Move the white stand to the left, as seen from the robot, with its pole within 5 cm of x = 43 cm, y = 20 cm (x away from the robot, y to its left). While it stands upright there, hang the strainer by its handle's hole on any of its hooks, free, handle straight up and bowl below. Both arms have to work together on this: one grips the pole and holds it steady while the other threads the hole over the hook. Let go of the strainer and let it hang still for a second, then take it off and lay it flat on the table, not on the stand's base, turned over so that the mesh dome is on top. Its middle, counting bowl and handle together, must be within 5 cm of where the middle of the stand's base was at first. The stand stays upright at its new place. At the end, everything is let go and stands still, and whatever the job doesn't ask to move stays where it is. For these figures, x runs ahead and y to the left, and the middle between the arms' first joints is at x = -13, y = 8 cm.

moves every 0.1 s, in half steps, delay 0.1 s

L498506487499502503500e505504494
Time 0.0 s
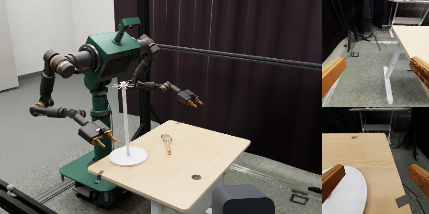C520 R440681613576536446442500418072e322664696 L573689778575536445442496418072e456676859

R501502504 L496516445498506508500e524516474
R501502504 L488532390494514516500e547528448
L471536333491524523500e569534424
L449530290496532527500e589534400
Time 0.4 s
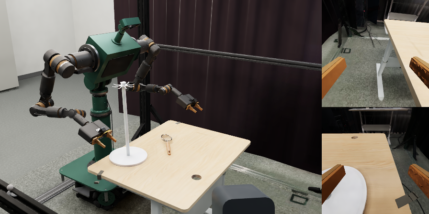C520 R440681613576536446442500418072e323664696 L568698756563545437436485425072e465679849

L424512261500542524500e605526380
L404490256505550518500e614512369
L383472268515556511500e621494362
L374460298521558503500e620474360
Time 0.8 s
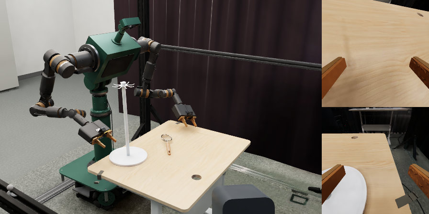C520 R440681613576536446442500418072e323664696 L545701705527559424417474451072e486681824

L381458339526556492500e611456369
L401460383529550483500e600444381
L422468420530544480500e583438395
L450476452529534478500e566440416
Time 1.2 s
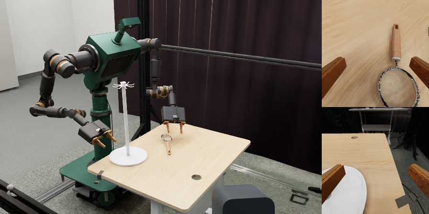C520 R440681613576536446442500418072e323664696 L521696678503575433402488482072e506673799

L475480474520522479500e548450438
L493484486511512485500e528470466
L504490495504506492500e510488486
L503492498
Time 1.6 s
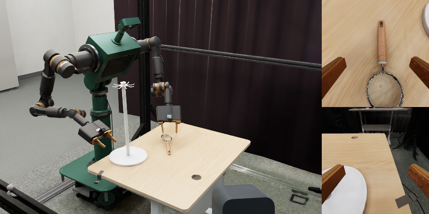C520 R440681613576536446442500418072e323664696 L517694675504581442400499492072e513665789

L503496501
L506496501
L504494499
L504496499
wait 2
L499506496503498501494
L498516489508498502494
L495520486510500500491e465494470
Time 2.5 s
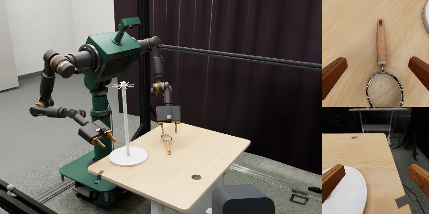C520 R440681613576536446442500418072e323664696 L517696674504583444400500492068e512664786

L497518485510500500493e457494469
L493520486509498503491
L495520486508500502493
L498518487510500500491
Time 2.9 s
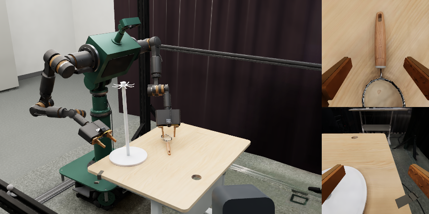C520 R440681613576536446442500418072e323664696 L516701671503587451400499492057e506662780

L498518487510498500493e473484470
L497520488507500500491e469488475
L492522488507500503493
L498524489
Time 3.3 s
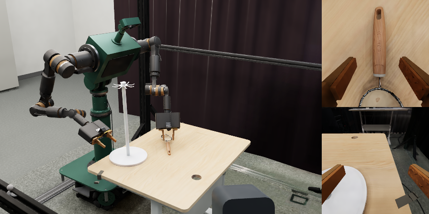C520 R440681613576536446442500418072e323664696 L515706669503590457400499492046e503658775

L499522491503500501500
L498522494
L499524496e484500494
L501514497e483502497
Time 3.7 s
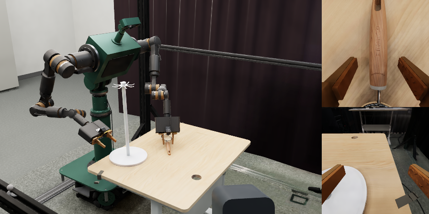C520 R440681613576536446442500418072e323664696 L515710667503591458400499492046e502657773

L497510499
L500514500
L500508500502500499460
L500502500502500499460
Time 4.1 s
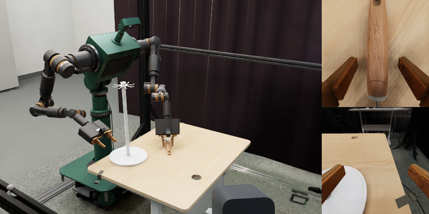C520 R440681613576536446442500418072e323664696 L514712667502591458400499492036e501657773

L500500500500500500464
L501500502500500500476
L500500500500500500479
L502500499500498500479
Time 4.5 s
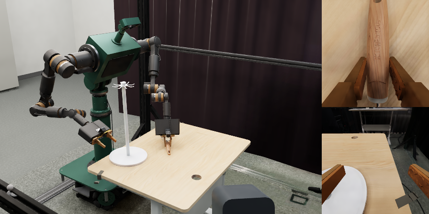C520 R440681613576536446442500418072e323664696 L514712666502591458400499492022e501657773

L500500500500500500479
L500480500
L501460502
L502454499
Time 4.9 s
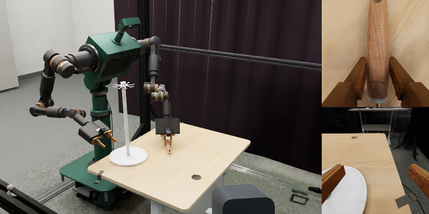C520 R440681613576536446442500418072e323664696 L515708667503591458400499491022e501657772

L501454497
L501474497
L501492497
hold
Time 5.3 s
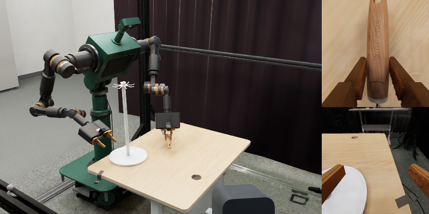C520 R440681613576536446442500418072e322664696 L515702666503591458400499492022e501656772

hold
R501490512500496493500 L488488503495504503490
R504482524503492486500 L477476506488508508490
R505474540504488478500 L463460506482514512490
R509460552502484472500e454464497 L450450512478520517490
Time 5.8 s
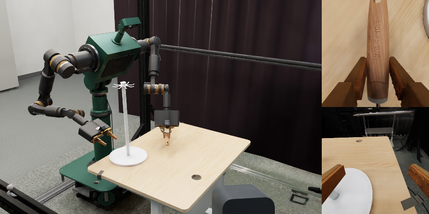C520 R442676618583527451448507415072e318661697 L510696667495587450400493499022e501659775

R506460554504482471500e458466495 L446446513476522519490
R507464556504480471500 L449448513478522517490
R506462554504482471500 L450446512478520517490
R507460556504482471500 L450444512475520517490
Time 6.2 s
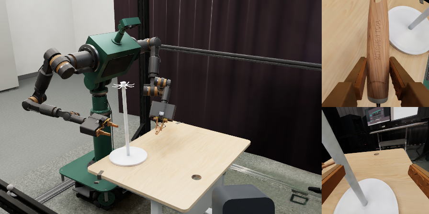C520 R444667631593507465464520409072e312655698 L498684670474575439404481518022e499664781

R508460555503482469500 L450446512475522517490
R508462555504484471500e502498511 L450446512478520517490
R508462555504484471500e507502510 L449444513478520517490
R507460553503482469500 L449446513478522517490
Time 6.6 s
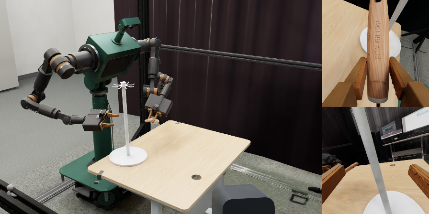C520 R445658643596485478483529406072e311654698 L486671673454558433412474539022e498668785

R507460553504482471500 L450446512478522517490
R508460555504482471500 L450444512476520519490
R508458555503482469500 L449442513476520519490
R508460555505482468500 L450444512478522517490
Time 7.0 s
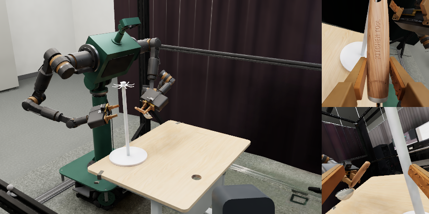C520 R447648655592462491504533406072e313657696 L474659676435538434424471558022e496669787

R508458555505482468500 L450444512478522517490
R508458555504482471500 L450444512478520517490
R508458555504482471500 L450444512478520517490
R508460555503482469500 L451444514476522519490
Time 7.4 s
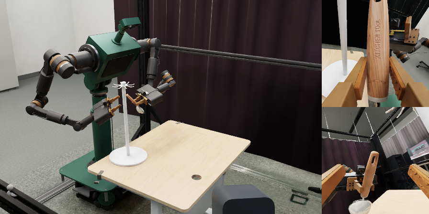C520 R448639668581441501525533409072e319662694 L463646679421517441439474574022e494668785

R508470543503486476500 L463458510482516512490
R506478530503490483500 L473470506488510508490
R503488515502494492500 L485484503493506505490
R502498503
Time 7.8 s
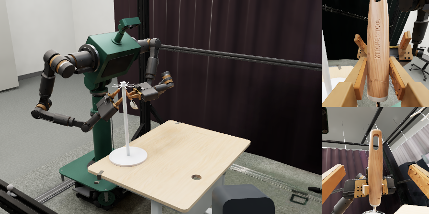C520 R450633675572431507537530412072e325666693 L457639680415504447448478582022e492668784

R500500500
hold
hold
R506494501500500500489
R510488500500500500489
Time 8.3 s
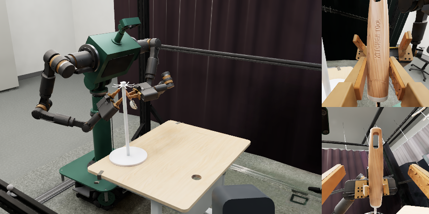C520 R450633675572431507537530412066e326667693 L457639680415504447448477582022e491667783

R513484501499500498483
R514484503500500500486
R514484503500500500482
R513484501500500500486
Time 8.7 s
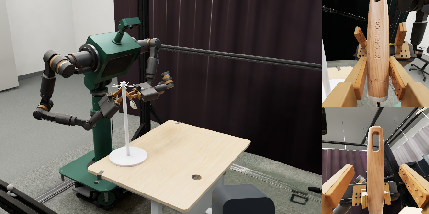C520 R453630675572431507537530412043e328668693 L457639680415504447448477582022e491667783

R512486499500500500493
R510490500
R504494502500500500462
R500498500500500500463
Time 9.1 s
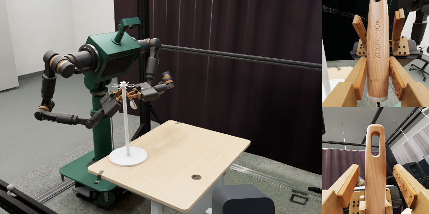C520 R455628675572431507537530412028e329669693 L457639680415504447448477582022e491667783

R500500500500500500472
R500500500500500500479
R500500500500500500479
R500500500500500500479
L500500500500500500529
L500500500500500500529
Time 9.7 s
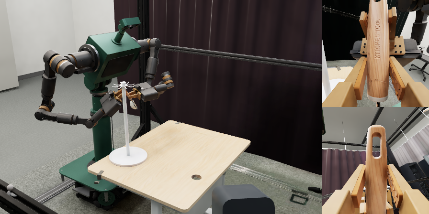C520 R455628675572431507537530412022e329669693 L457639680415504447448478582027e491667783

L502500499500500500523
L500500500500500500512
hold
hold
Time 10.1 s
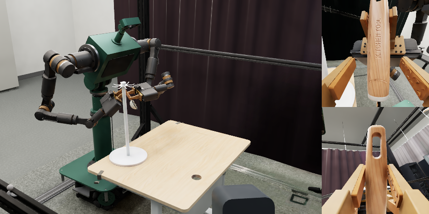C520 R455628675572431507537530412022e329669693 L457639680415504447448477582050e491667783

hold
hold
R498496504495498503490 L506494501500500500522
R497490507488496508490 L508488502500500500522
R495482513480494514490 L514480503500500500513
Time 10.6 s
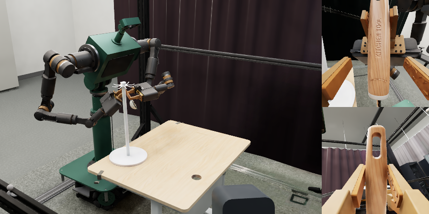C520 R455626676574433510537527411022e327668689 L457638680415504447448477582070e492667783

R491478518475492517490 L519474504
R489474520474492518490 L521472503
R489474520474492518490 L522472504
R489476520474490518490 L521472505
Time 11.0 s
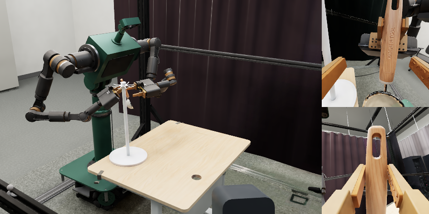C520 R453622680581448526539516409022e319665675 L462632681415504448448477583072e495665781

R491476518472492519490 L519472504
R489474520472492516490 L521472503
R487474521474490518490 L522472504
R490482514479492515490 L515478504
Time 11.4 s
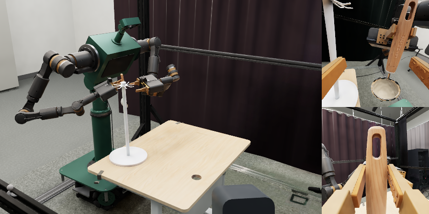C520 R452616684586468540544504410022e315660655 L466626682415504448448477583072e498663780

R492486513486494507490 L511486502
R496494508492496503490 L506494501
hold
hold
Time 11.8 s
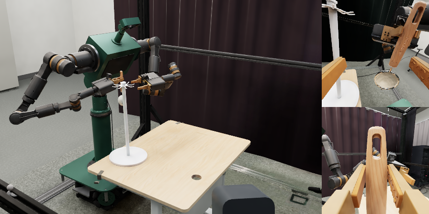C520 R451615686585473545546499411022e316656641 L468624683415504448448478583072e499662779

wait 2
L501510487503496501500e496502501
L501542456506486498500e486508505
L500584422508474494500e475514510
L499622406511466488500e463518513
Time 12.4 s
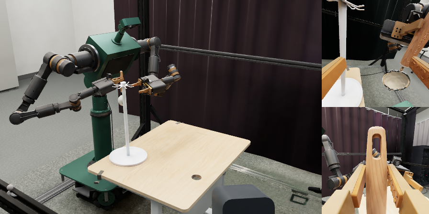C520 R451615686585473545546499411022e316656641 L469633673422507438438475575072e497664780

L496648406511464480500e459518514
L494652417506468474500e457518515
L490644436505472468500e456516513
L486620454500478468500e460514513
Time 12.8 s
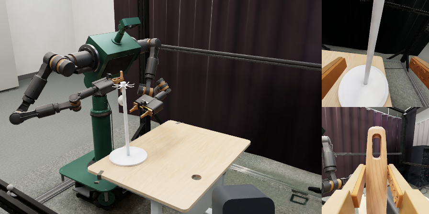C520 R451615686585473545546499411022e316656641 L469665654444525421417487554072e489667783

L483588471498486475500e469510511
L487550485499494484500e482506505
L493518497500498493500e492502503
hold
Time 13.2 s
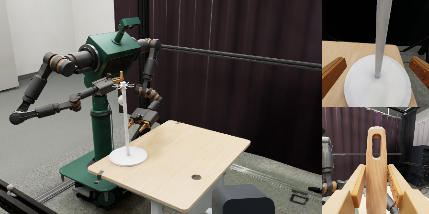C520 R451615686585473545546499411022e316656641 L467678650454531417413499549072e484669784

hold
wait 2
L493504490500500500494
L488506482500500500494
L485506481500500500490
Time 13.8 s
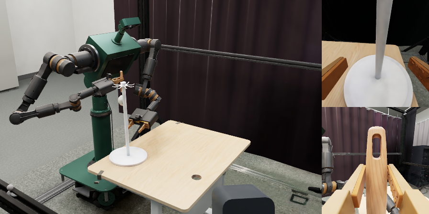C520 R451615686585473545546499411022e316656641 L465679648454531417412498548067e483668783

L485508481500500500491
L486508480500500500489
L486506480500500500491
L486506480500502500489
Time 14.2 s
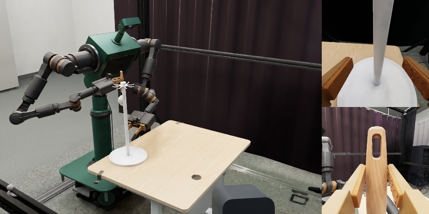C520 R451615686585473545546499411022e316656641 L462681644454531417412499548053e482666780

L486506480500502500491
L492502488
L490504490500500500492
L490506485500500500492
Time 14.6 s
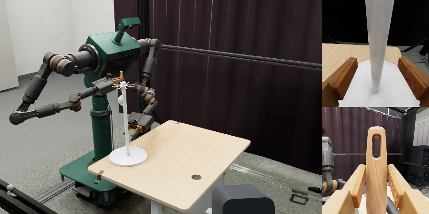C520 R451615686585473545546499411022e316656641 L459682641453531417413499549042e482663777

L492504488
L495502489
L494504487
L493502490
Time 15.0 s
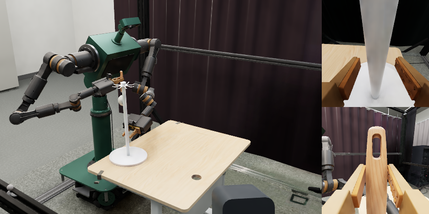C520 R451615686585473545546499411022e316656641 L457683638453531418413499549039e482662775

L498500497500500500461
L500500500500500500461
L500500500500500500471
L500500500500500500482
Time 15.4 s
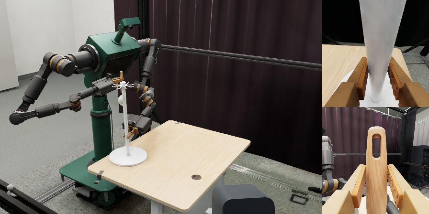C520 R451615686585473545546499411022e316656641 L457683637453531417413499549019e481661774

L500500500500500500482
L500500500500500500482
L500484500
L500470500
L500468500
L499462498
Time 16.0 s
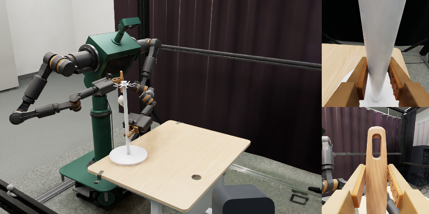C520 R451615686585473545546499411022e316656641 L458680638453532418413499549019e481661774

L501478497
L501494497
L500498500
hold
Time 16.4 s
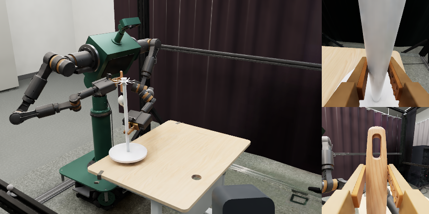C520 R451615686585473545546499411022e316656641 L458677638453532418413498549019e480661774

hold
L514496503498496501490e498504504
L556490511498490504490e499510513
L611488524498484508490e503516522
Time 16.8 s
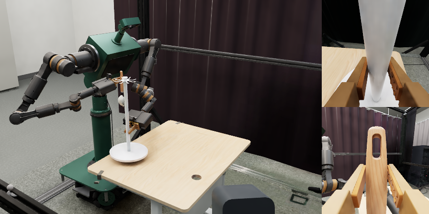C520 R451615686585473545546499411022e316656641 L462676639455531416412498547019e480662776

L664490541498476508490e504522531
L702494566497470507490e504526538
L725500596498464504490e500528543
L731508626500460500490e498528547
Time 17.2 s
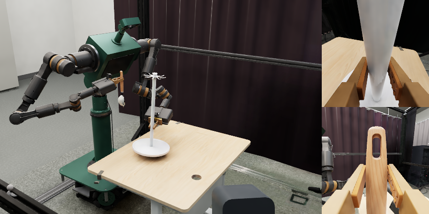C520 R451615686585473545546499411022e316656641 L505674653473528408404494526019e481667783

L717514648502462496490e498526547
L690516658504464495490e499522542
L654514652505468494490e496518537
L611510623507474495490e498512528
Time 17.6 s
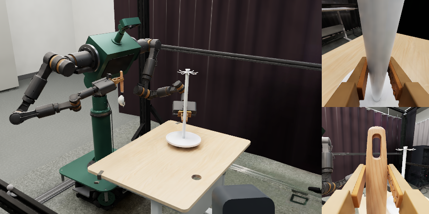C520 R451615686585473545546499411022e316656641 L546677686500531405400498499019e480672791

L561504572503484498490e498508516
L520502525e499502506
L501502504
hold
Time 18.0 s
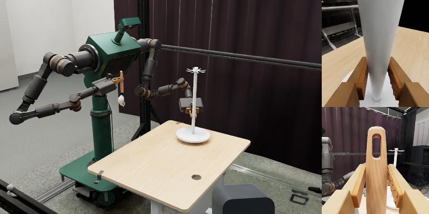C520 R451615686585473545546499411022e316656641 L554678695507533406400499492019e480673794

hold
hold
L501504502
L500510500
L500514500
